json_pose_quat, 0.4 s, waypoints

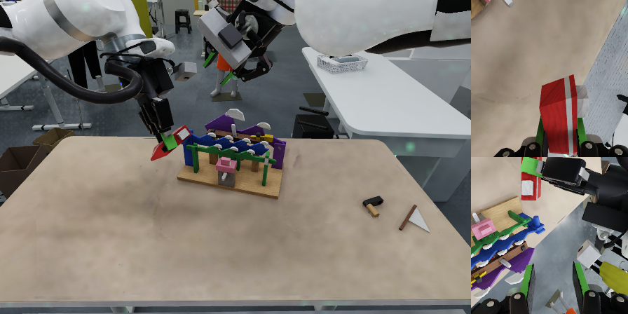R 436 25 380, 40 51 -76, 30 71 64, 44. L 398 137 230, -40 -37 -84, -66 -52 55, 29. Camera -75 5 557, 79 -3 -61, -2 -100 2
{"right": {"position": [0.436, 0.025, 0.380], "rotation": [0.146, 0.212, 0.913, 0.316], "gripper": 0.044}, "left": {"position": [0.398, 0.137, 0.230], "rotation": [0.266, 0.865, -0.412, -0.106], "gripper": 0.029}}

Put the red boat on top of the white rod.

{"right": {"rotation": [0.144, 0.215, 0.914, 0.313]}, "left": {"position": [0.420, 0.127, 0.276], "rotation": [0.323, 0.811, -0.483, -0.070], "gripper": 0.000}}
